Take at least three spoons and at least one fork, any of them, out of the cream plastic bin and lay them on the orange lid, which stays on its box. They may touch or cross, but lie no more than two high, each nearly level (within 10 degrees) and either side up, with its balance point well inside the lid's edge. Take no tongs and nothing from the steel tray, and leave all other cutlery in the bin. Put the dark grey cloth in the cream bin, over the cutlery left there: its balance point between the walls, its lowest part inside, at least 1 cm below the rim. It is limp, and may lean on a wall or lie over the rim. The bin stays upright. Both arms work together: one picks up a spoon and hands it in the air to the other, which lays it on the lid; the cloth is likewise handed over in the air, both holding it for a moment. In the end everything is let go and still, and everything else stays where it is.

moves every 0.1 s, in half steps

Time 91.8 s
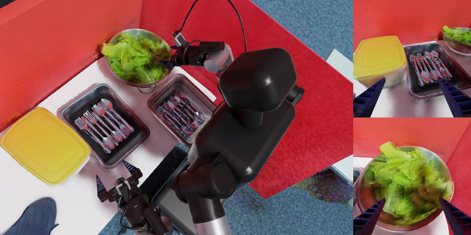C565 R536745434432560541553502585104e621738374 L488743299445527579581498558104e567681210

R489502488495500498460
R480502475490498494460
R463502452483496489460e464488548
R454504438476498485460e452482559
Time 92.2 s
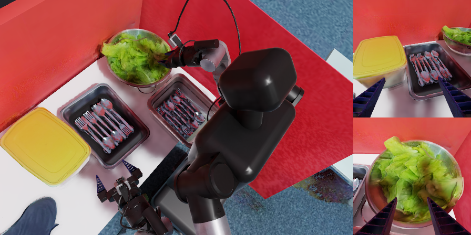C565 R532746428435568535554508584051e616736379 L488743299445527579581498558104e567681210

R450506422475496479460
R451508413473498474474
R465508408472500469490e462420651
R485510415477502465500
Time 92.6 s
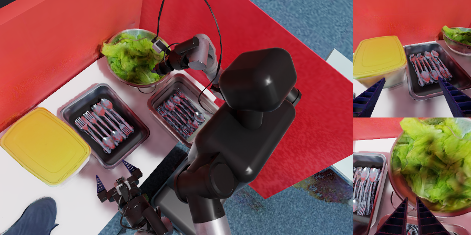C565 R523748409448584518556517581018e604726397 L488743299445527579581498558104e567681210

R515518422484504457500e462362654
R530520425489506454500e439370598
R547516439495506457500
R556516443496506459500
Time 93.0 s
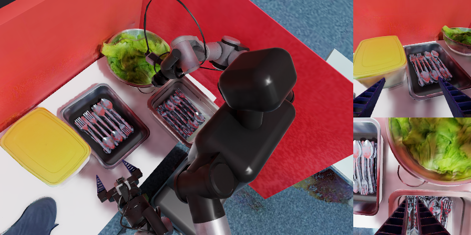C565 R531751393477597511564506577018e594704416 L488743299445527579581498558104e567681210

R572524448499508460500e457430516
R582532450501508459500e464448508
R586548452498504470500
R583562456495504478500
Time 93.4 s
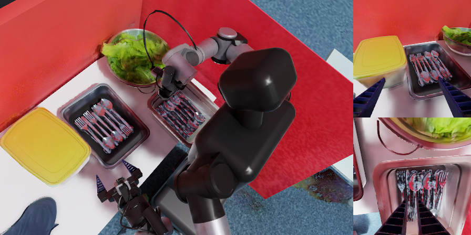C565 R547759383502599510568491573018e589696418 L488743299445527579581498558104e567681210

R573568463493502488500
R557564472494500497500e537508514
R543550482494500501500e532488522
R532538492
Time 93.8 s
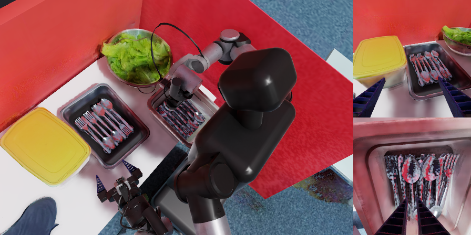C565 R557770378505600506568492573018e595699420 L488743299445527579581498558104e567681210

R514518497
R507508496
hold
Re500492504
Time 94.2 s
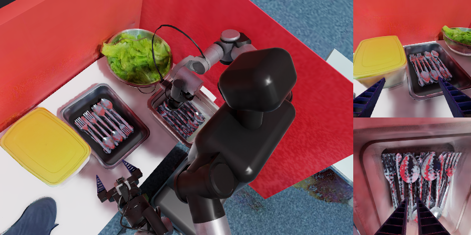C565 R559772378505600506568492573018e597700420 L488743299445527579581498558104e567681210

R503516494
R505532493500498500500e502506499
R507536492
R505532497
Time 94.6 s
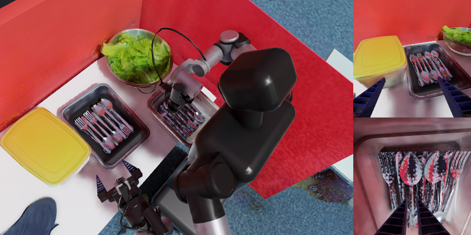C565 R559777377505600506567493574018e597700420 L488743299445527579581498558104e567681210

R504526498
R504522498e497492504
R502520499e496488505
R502522504
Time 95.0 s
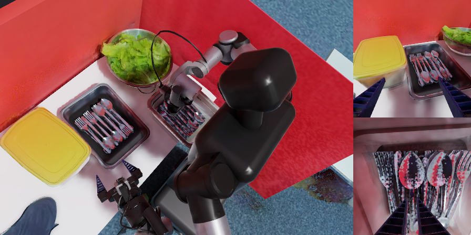C565 R559781377505600506567493574018e596700420 L488743299445527579581498558104e567681210

R501518502
R502512499
R502506499498500501482
R502502499498500501482
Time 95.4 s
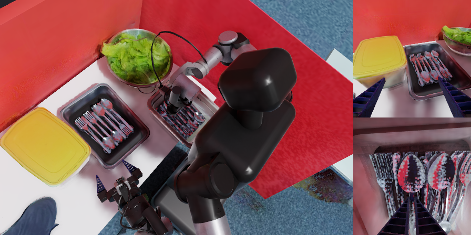C565 R560783377505600505567493573012e597701419 L488743299445527579581498558104e567681210

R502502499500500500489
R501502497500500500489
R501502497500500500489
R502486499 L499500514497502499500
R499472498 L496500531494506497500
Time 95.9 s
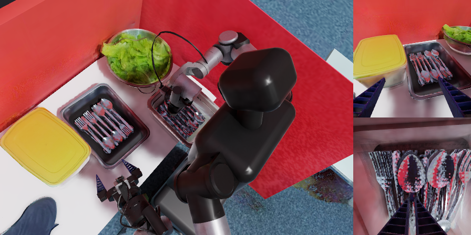C565 R560782377505600505567493573012e596699420 L487744301445529579582499557104e565681210

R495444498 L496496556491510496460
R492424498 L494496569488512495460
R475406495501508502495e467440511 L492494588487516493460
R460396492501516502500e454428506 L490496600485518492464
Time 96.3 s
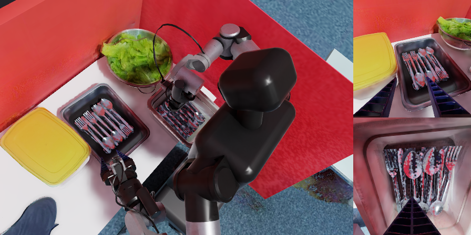C565 R558766375506600504571492570000e593693421 L486745315454540579586500550052e552684209

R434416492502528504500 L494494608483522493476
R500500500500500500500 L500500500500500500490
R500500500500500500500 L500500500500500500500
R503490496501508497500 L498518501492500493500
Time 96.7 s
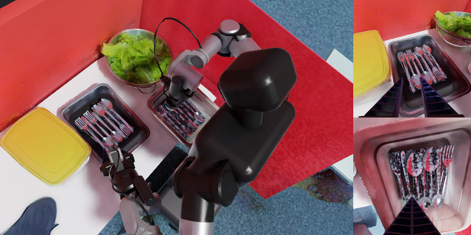C565 R555761374507600504575492565000e589688421 L485746321459545579589500547035e541686210

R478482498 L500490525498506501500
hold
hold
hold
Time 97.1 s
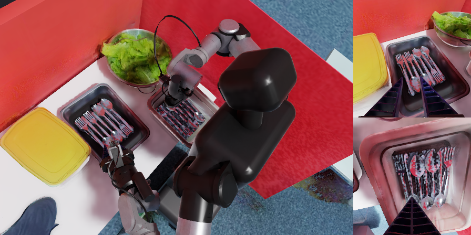C565 R554760374506600505576492564000e589688421 L485745323460546579589500545035e538686211

hold
R517510507500490500517
R537522510498478501517
R540554508499482498514
R528578506500490500500e522522504
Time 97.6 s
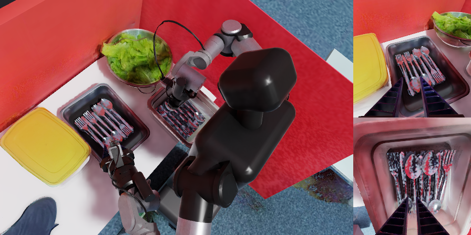C565 R558767376504600505569493572017e593690422 L485745323460546579589500545035e538687211

R520572503e513518500
R514554504
R505528502
R504510498
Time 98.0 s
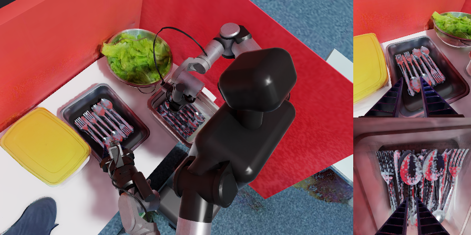C565 R560776377504600506568493573017e594693422 L485745323460546579589500545035e538687211

hold
hold
R504518498
R505536497
R508536498
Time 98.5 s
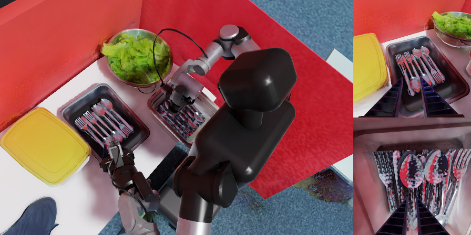C565 R561780377504600506568493573017e595694422 L485745323460546579589500545035e538687211

R506528499
R502518499
R504512498
R502506499499498498483
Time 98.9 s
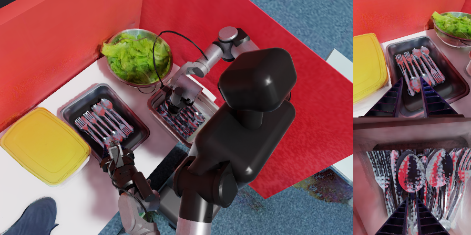C565 R561783377504600506568493573015e595696421 L485745323460546579589500545035e538687211

R502504499499498498483
R502502499500500500489
R502500499500500500489
R502500499500500500489
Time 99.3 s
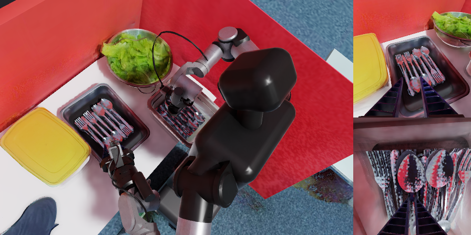C565 R561783377505600506568493573012e595696421 L485745323460546579589500545035e537687211

R502486499 L498500510500502500500
R499472498 L498500522497504499500
R493444499 L496500536494506497500
R492426498 L495498546491508496500
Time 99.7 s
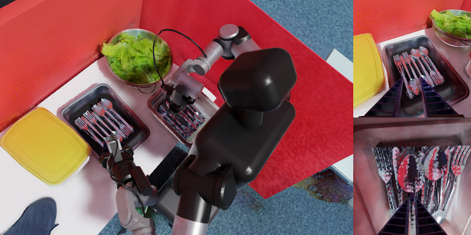C565 R561776376506600505568492573012e594693422 L485745328463549579590500543035e530688214

R475406495501508502490 L495496559491512496500
R461396491501516502490 L497496567489514497500
R434416490500528504490 L508498570487520498500
R417444489500538504490 L521498575489526497500
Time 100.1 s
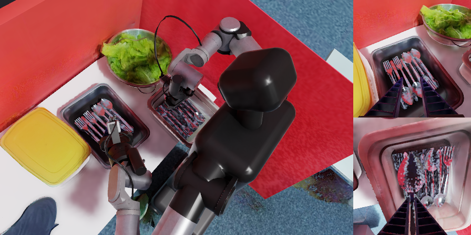C565 R553759374506600504578493562012e587685421 L487745342474556579595499532035e512688223

R413466490501544502490 L535498561493530499500
R416476490500544500490e447470472 L543498547494530501500
R418484491500544500490e450468470 L552500534496530500500
R418490494503544501490 L555500527498530501500
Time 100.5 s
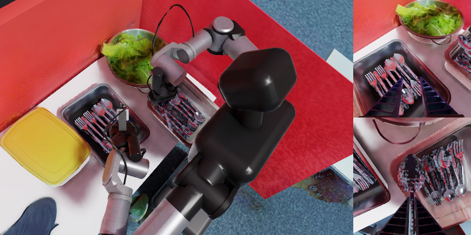C565 R536754371507600502594493534012e577681415 L497745351492559580599500510035e501685231

R420494490500544500490 L559502521500528500500
R417494489500546500490 L559504518500528500500
R420492490501544502490 L550516517500524500500
R424492488501540502490 L537526519500518500500
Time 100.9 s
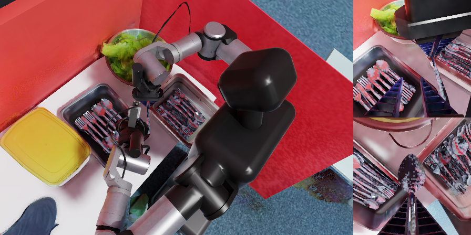C565 R520754368508600500600492504012e568680406 L509747355507559580600500491035e498686235

R437492493500534500490 L520534517500508500500
R447492494500528500490e473482467 L507534514
R472496499499514503490e487482484 L499528507
R490498503 L499522503
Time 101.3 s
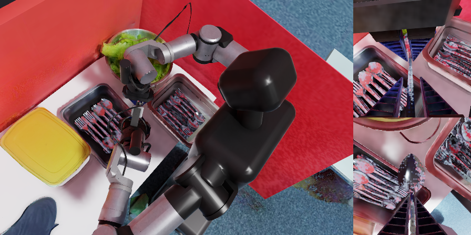C565 R512753367507600499599493489012e563677401 L511753358509559580599500489035e498692238

L496512500500500500466
L497506499499500498466
L497502499500500500480
L497502499500500500490
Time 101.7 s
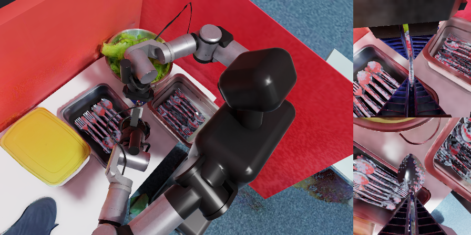C565 R512753367507600499599493489012e564677401 L511754358509559580599499489012e498693238

L497502499498500501490
L499502498498500501490
hold
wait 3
R500500500499500498514
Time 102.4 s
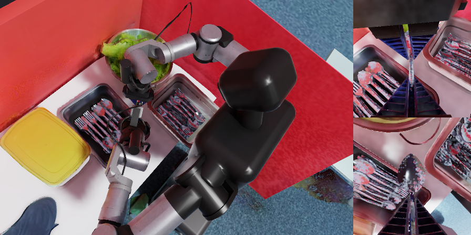C565 R512753367507600499599493489013e564677401 L511754358509559580599500489012e498693239

R500500500499500498506
hold
hold
hold
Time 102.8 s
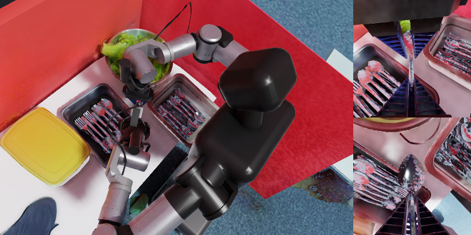C565 R511753367507600499599493489018e563677401 L511754357509560580599500489012e498693238

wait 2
R500486500 L501506502
R500472500 L500514500
R516478505503490501500 L472506490500490500490
R539494509502478499500 L443490483500480500490
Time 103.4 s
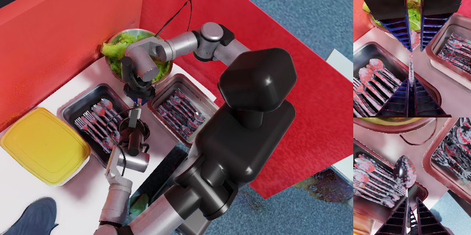C565 R514749367507600500600493494018e565675403 L507755356506560580600499494012e499693237

R563506512501466497500 L413476473500472500490
R576508516501460497500 L401472467500468500490
R584510517503456496500 L391476456501464502490
R586510518502456495500e540486542 L390480450501462502490
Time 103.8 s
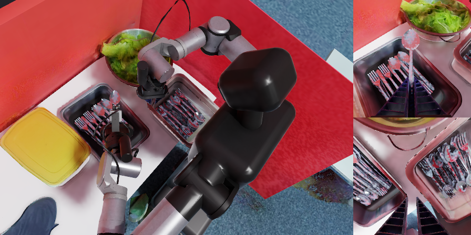C565 R529750371509600502597491522018e572676411 L487750349486559579598499517012e502687231

R589516519502456495500e541486539 L389484441498462501490
R587518519503456496500 L390486438498464501490
R589528519501454497500 L392490433498466501490
R589534519501454497500 L395492429500466500490
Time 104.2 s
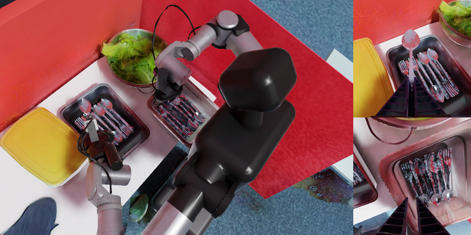C565 R546754376509599507585489552018e581675419 L465747337467560573591499542012e505681226

R590554520502456495500 L397494425501466502490
R588570521502458495500 L399496425498466501490
R570580517500472496500 L400496422498466501490
R549582512498482496500 L399498420498466501490
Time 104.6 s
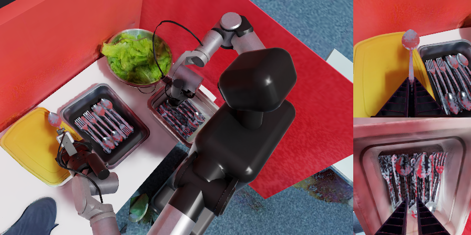C565 R560768380509599510569487572018e588680423 L444746322450559563578500562012e508679223

R529566507499492498500 L402506418500466500490
R518550504 L403510420500468500490
R505526502 L421526433500474500490
R504510500 L434536449500478500490
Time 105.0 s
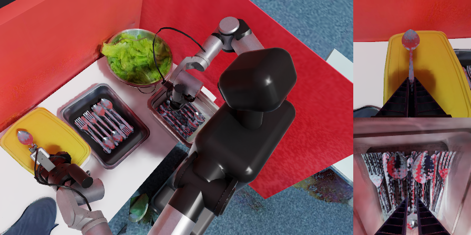C565 R563776381509599510567486573018e591685423 L426750307438560551564500577012e509682224

L464542471500488500490
L482538487
L495522498
L497506499
